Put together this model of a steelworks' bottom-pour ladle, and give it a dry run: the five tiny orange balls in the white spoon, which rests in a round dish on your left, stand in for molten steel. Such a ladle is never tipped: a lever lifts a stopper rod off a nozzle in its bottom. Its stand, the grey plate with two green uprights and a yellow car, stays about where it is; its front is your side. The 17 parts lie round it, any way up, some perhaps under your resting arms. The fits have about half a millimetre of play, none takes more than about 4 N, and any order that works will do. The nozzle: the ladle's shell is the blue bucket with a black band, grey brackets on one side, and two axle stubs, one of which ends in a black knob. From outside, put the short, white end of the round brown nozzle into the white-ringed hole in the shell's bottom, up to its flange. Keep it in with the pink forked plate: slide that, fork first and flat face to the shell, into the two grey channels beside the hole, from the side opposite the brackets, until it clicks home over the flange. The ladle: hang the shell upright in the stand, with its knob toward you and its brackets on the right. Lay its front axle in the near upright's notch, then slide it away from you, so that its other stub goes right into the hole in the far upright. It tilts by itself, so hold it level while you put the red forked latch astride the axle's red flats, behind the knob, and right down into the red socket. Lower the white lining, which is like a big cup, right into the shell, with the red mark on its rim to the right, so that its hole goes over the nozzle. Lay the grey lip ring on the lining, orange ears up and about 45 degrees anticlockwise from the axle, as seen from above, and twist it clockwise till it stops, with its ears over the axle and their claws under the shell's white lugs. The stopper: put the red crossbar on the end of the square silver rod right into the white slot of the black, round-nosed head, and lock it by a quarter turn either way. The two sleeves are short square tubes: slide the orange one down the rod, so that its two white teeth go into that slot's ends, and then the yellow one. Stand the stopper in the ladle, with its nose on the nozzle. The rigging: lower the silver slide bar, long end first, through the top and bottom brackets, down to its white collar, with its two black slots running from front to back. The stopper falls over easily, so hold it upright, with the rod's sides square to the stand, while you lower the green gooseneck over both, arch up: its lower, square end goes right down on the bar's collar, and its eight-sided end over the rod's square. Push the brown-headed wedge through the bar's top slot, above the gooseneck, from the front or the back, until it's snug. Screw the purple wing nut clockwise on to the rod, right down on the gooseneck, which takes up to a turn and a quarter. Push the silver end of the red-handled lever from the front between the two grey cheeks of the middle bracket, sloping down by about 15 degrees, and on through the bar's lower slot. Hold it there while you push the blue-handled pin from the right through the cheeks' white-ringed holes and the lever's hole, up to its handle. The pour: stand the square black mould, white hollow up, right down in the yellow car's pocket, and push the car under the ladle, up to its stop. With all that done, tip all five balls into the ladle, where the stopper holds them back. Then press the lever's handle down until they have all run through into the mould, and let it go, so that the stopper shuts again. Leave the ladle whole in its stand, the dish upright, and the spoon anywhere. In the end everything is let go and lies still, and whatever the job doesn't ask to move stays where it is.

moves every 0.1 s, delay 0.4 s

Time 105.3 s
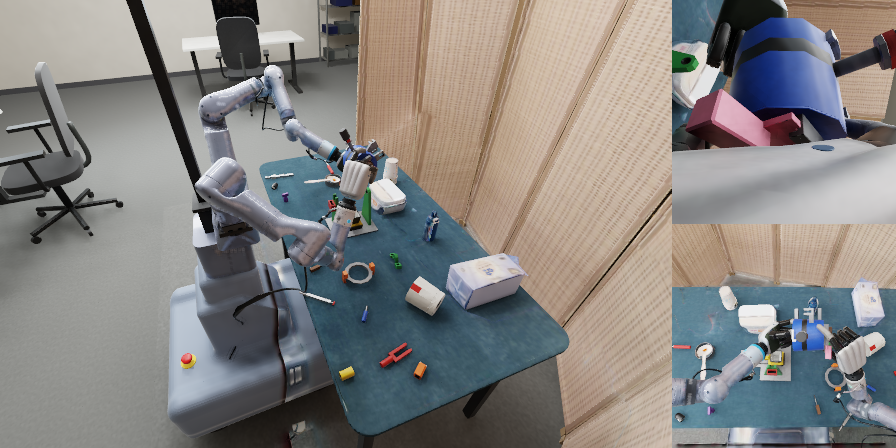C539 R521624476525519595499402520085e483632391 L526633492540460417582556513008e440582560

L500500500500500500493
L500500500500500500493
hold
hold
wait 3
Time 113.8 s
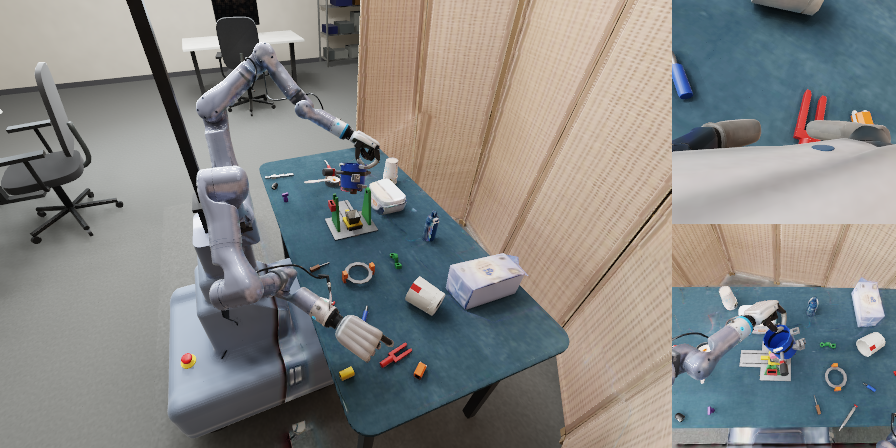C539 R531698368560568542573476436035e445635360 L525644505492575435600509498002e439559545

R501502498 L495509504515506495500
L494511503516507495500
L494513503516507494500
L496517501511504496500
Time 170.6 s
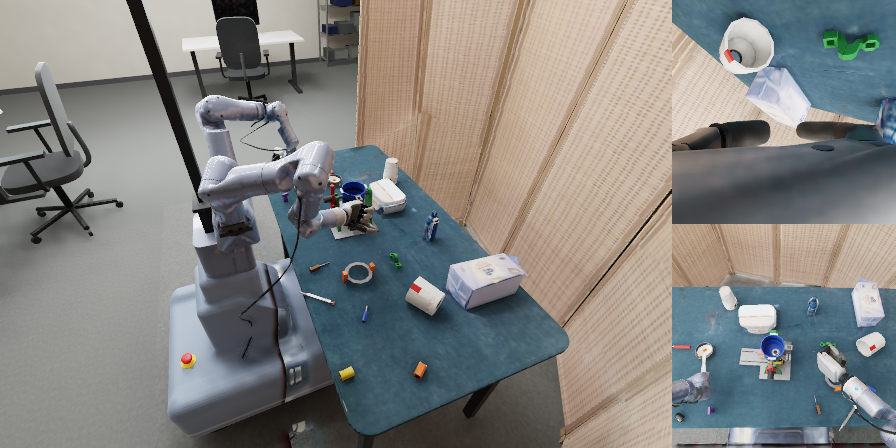C539 R532671451575556466511541591020e490581394 L427705604472596492473500596024e438613561

R510513480497506497500
R513516476496507496500
R514521470495509496500
R510513481497506497500
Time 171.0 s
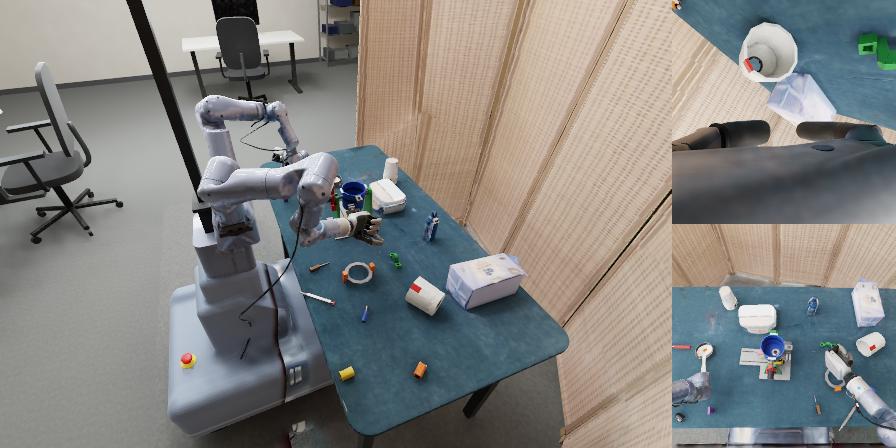C539 R538676442574551456522544587020e491587394 L427705604472596492473500596024e438613561

R508515481497506497500
R511517476496507496500
R511521472495508496500
R508514481496506497500
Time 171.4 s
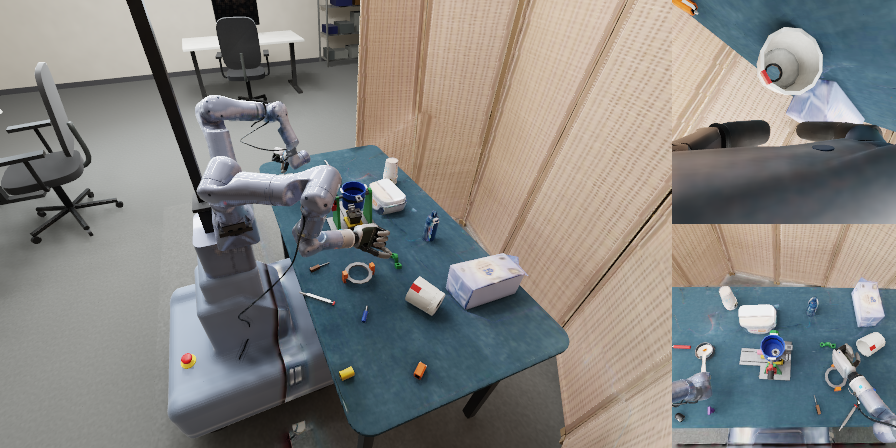C539 R543682434572544446533547582020e492595394 L427705604472596492473500596024e438613561

R506512484497505498500
R506511485497504497500
R505511485497504497500
R504509489498503498500
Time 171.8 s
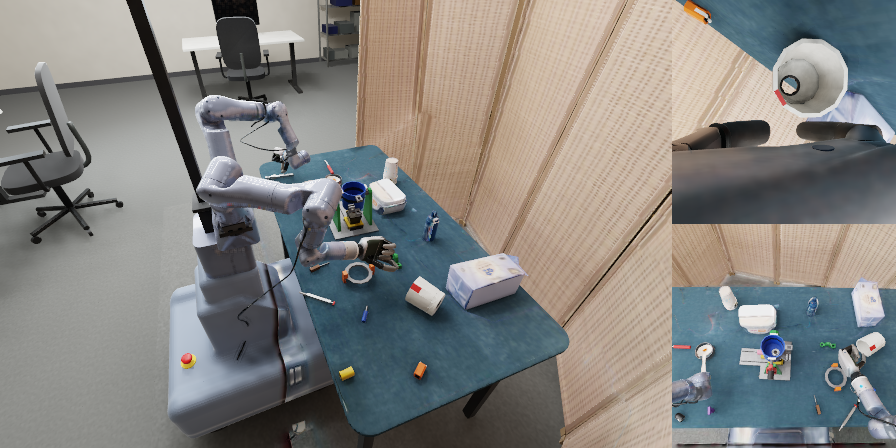C539 R548688425569537438543549576020e493603394 L427705604472596492473500596024e438613561

R503507491498503498500
R502506492
R502506493499502499500
R502505493
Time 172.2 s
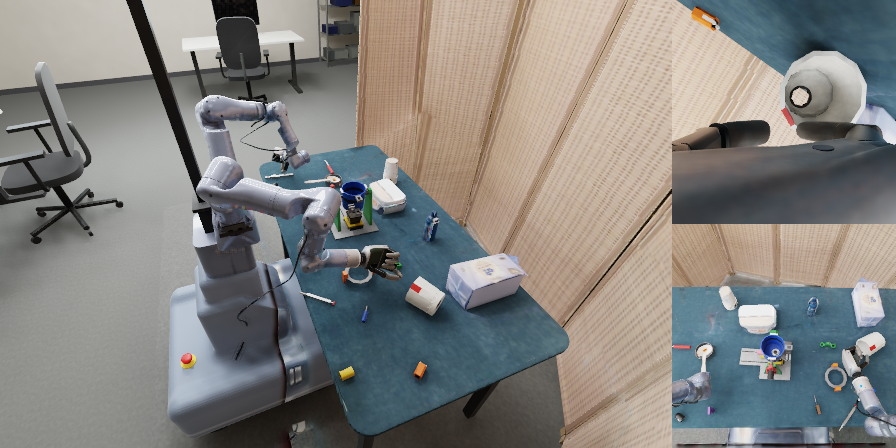C539 R550692420566532433549549572020e492609394 L427705604472596492473500596024e438613561

R501506494499501499500
R502505494498502499500
R500504496
R500502498
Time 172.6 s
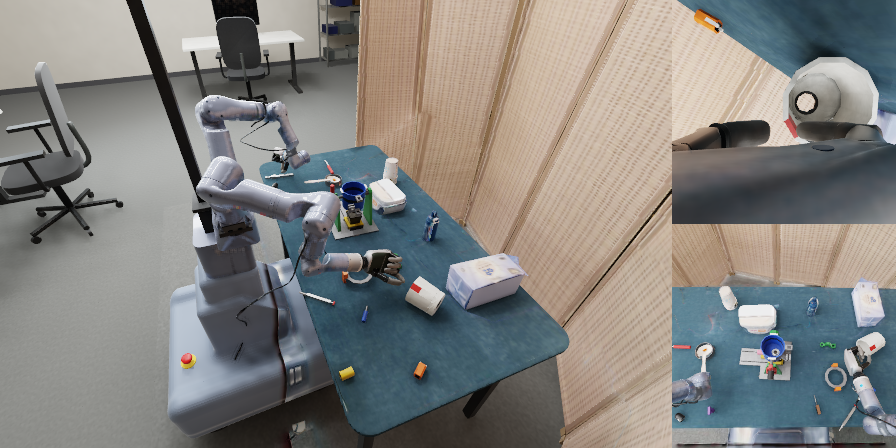C539 R552694417565530430552549570020e492612395 L427705604472596492473500596024e438613561

hold
hold
hold
R503503496501500500500
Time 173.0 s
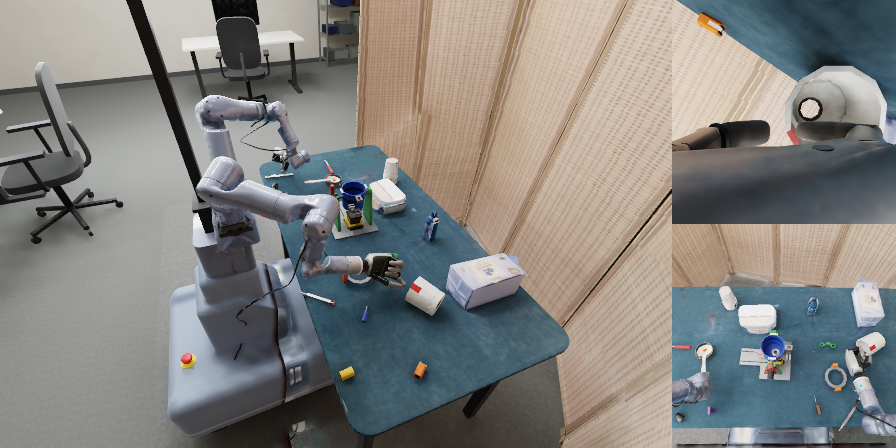C539 R553696415564528428554550568020e491614395 L427705604472596492473500596024e438613561

R506504492
R506504491500500499500
R505504492
R504504494
R504503495
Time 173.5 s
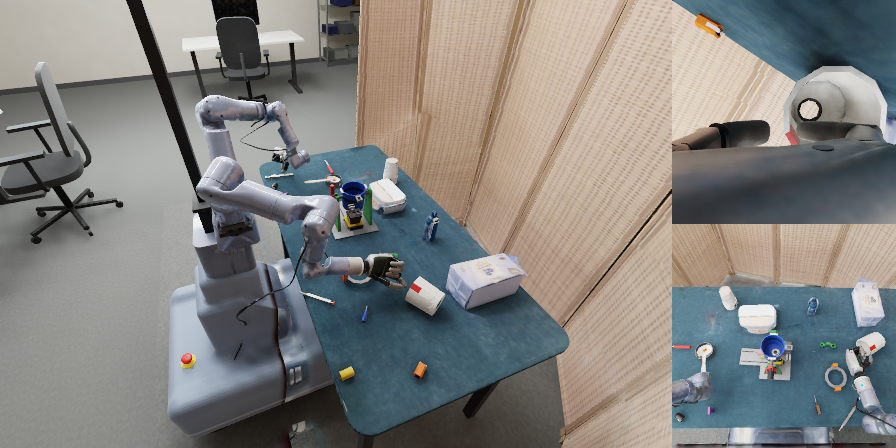C539 R554696414564529429554549568020e491614394 L427705604472596492473500596024e438613561

R504503495
R504503494
R502503495
R501502497
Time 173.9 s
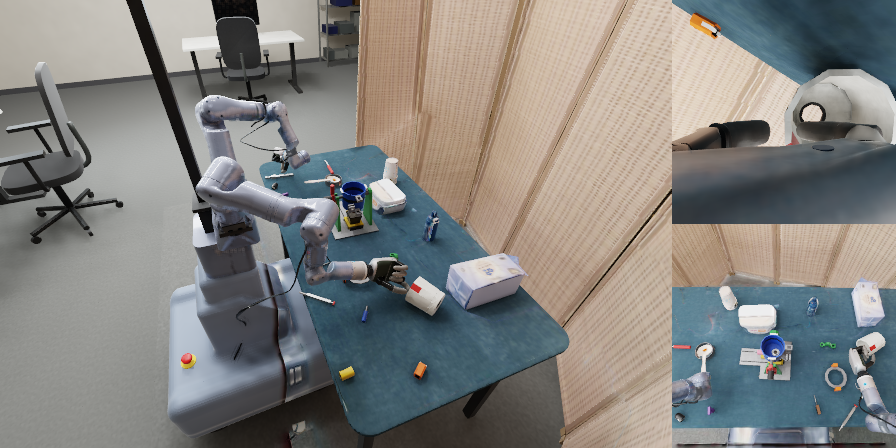C539 R556697411564528428555548568020e490615393 L427705604472596492473500596024e438613561

hold
R499501500501499500485
R499501500501499500485
hold
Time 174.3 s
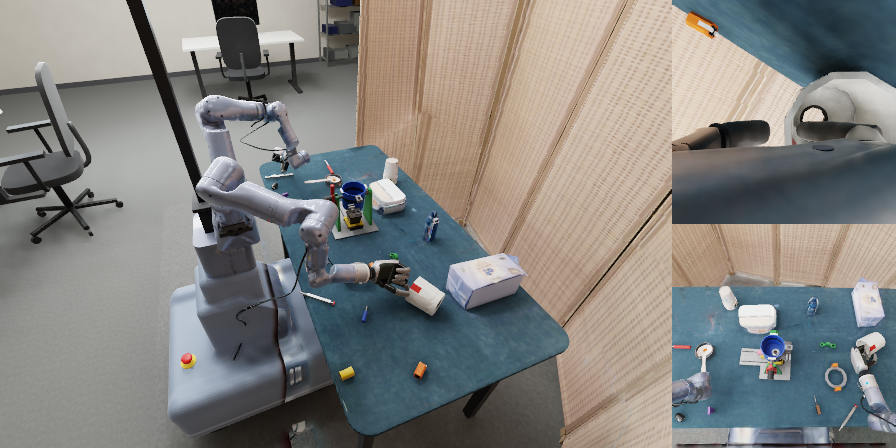C539 R558698409564528428555548568020e490615393 L427705604472596492473500596024e438613561

hold
hold
hold
hold
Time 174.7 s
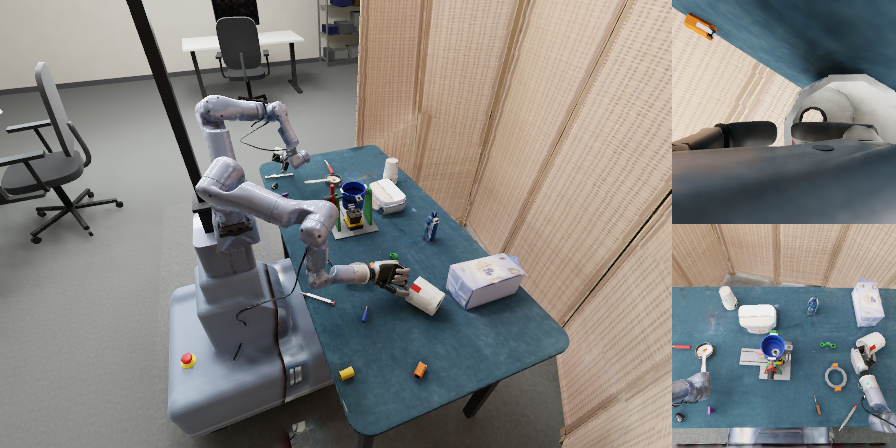C539 R558698409564529429554548569010e490616392 L427705604472596492473500596024e438613561

hold
hold
hold
hold
R500500500500500500492
R500500500500500500492
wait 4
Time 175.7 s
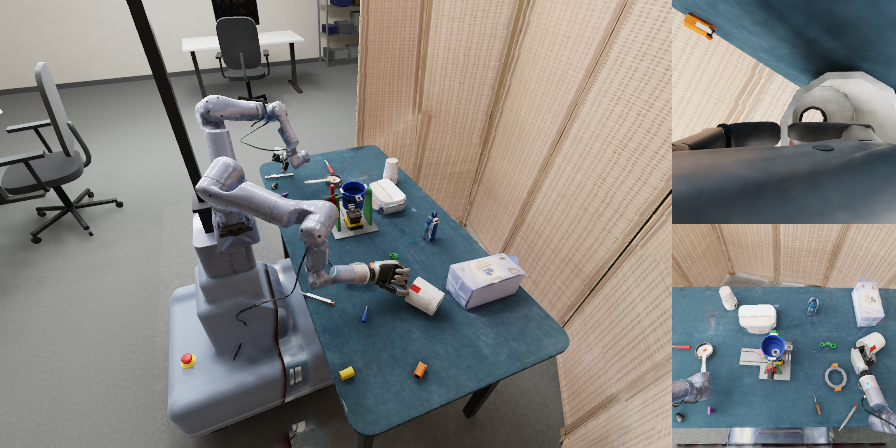C539 R558698409565529429554548569004e490615392 L427705604472596492473500596024e438613561

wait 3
R500487500
R499475501
R496465513504501504500
R491463525509501509500
R487464534512500511500
R485467534512500512500
R485468535512500513500
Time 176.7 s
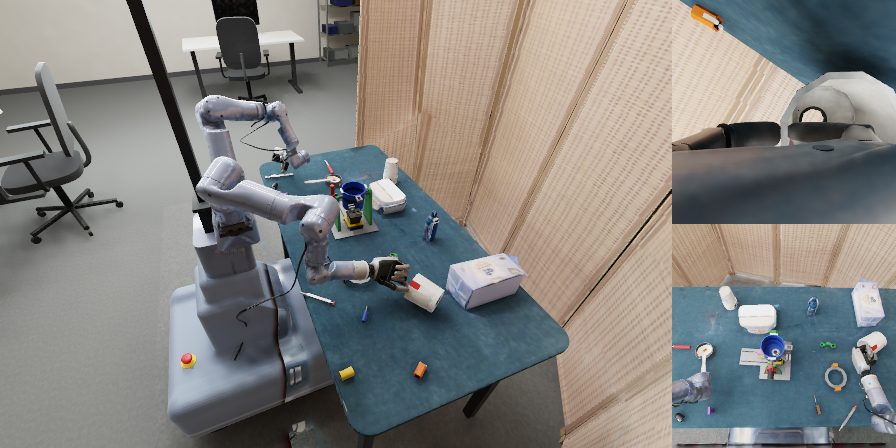C539 R556693410564531429553549569004e491608392 L427705604472596492473500596024e438613561

R485467536512499513500
R485467536512499512500
R485469536512499512500
R485469536512499513500
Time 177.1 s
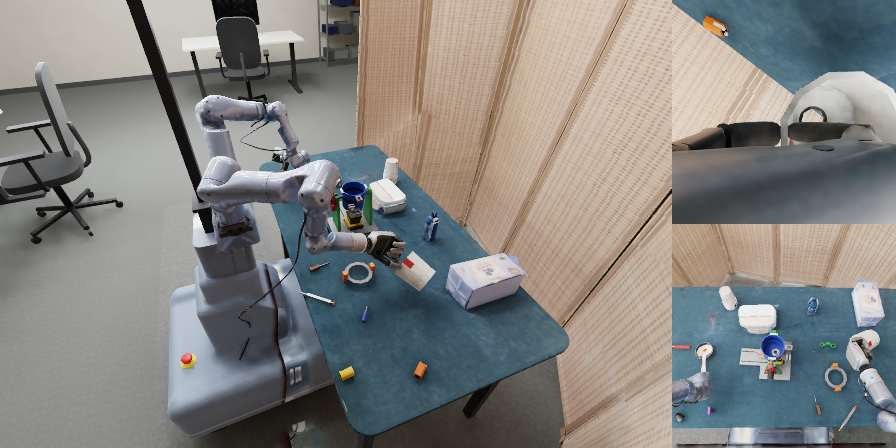C539 R550679422556552436546545577004e490588392 L427705604472596492473500596024e438613561

R484469536512499513500
R484469537512499512500
R483471537512499512500
R484472537512499512500
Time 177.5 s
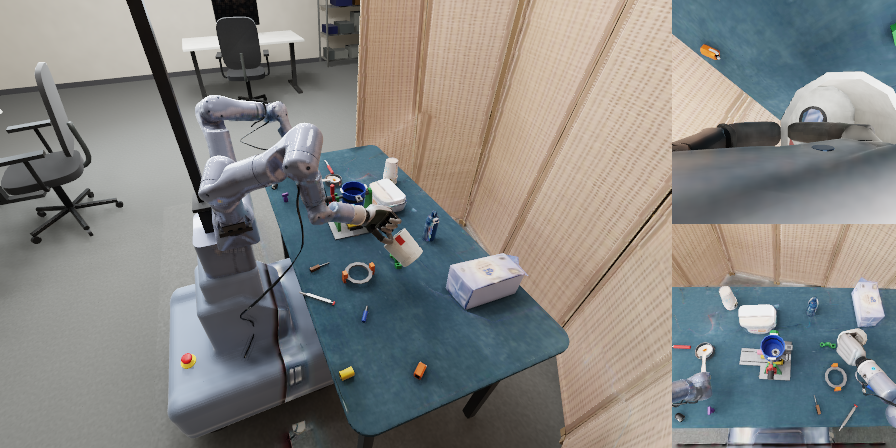C539 R543667437543573447537539584004e484570392 L427705604472596492473500596025e438613561

R484472538511499512500
R486476535510499511500
R487479532509499510500
R489484525508499508500
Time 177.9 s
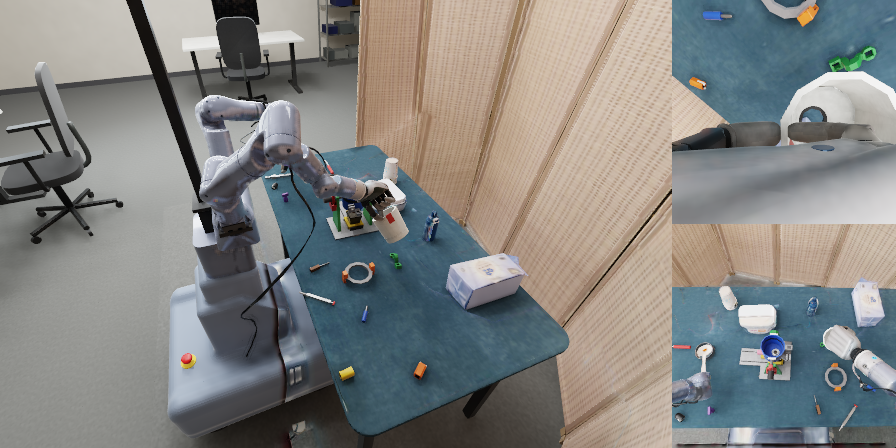C539 R536656451527588462530530590004e476560389 L427705604472596492473500596025e438613561

R489485526508499508500
R487486529509499510500
R488487527508499508500
R488489527507500508500
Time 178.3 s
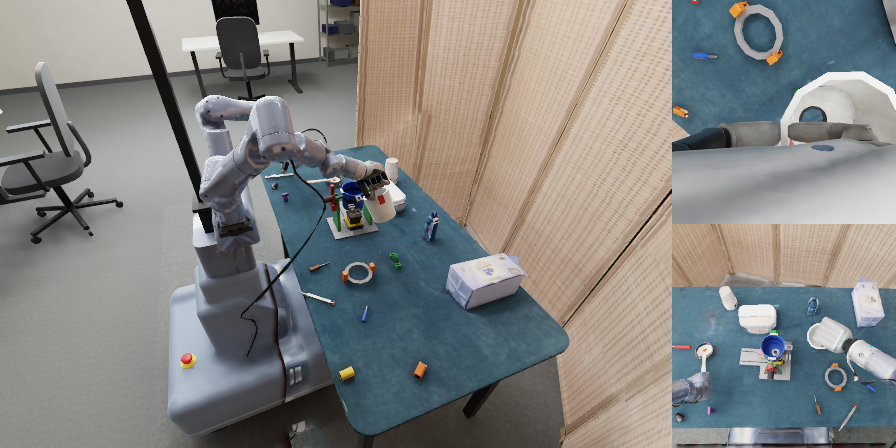C539 R529647465512596475526522594004e474559388 L427705604472596492473500596025e438613561

R487490531508500510500
R487490531508499509500
R487493530508499508500
R486493532508499509500
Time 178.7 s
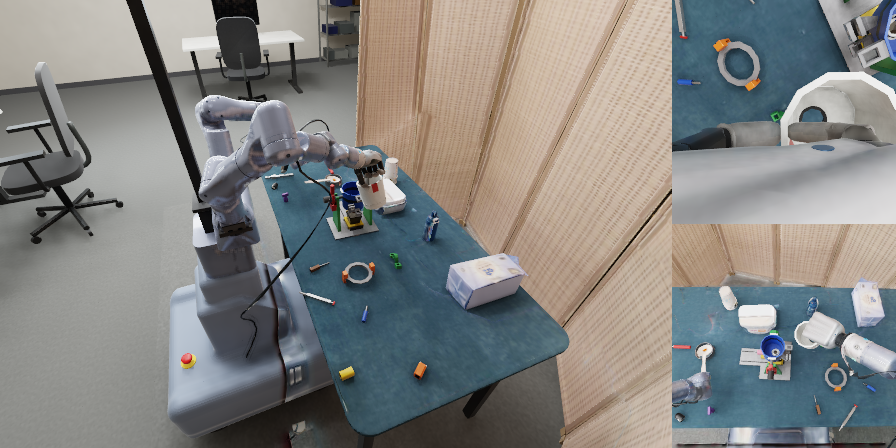C539 R524642476497599487523513596004e477561388 L427705604472596492473500596025e438613561

R486493531508499509500
R492495519505499505500
R493500515504499504500
R494503516504500504500
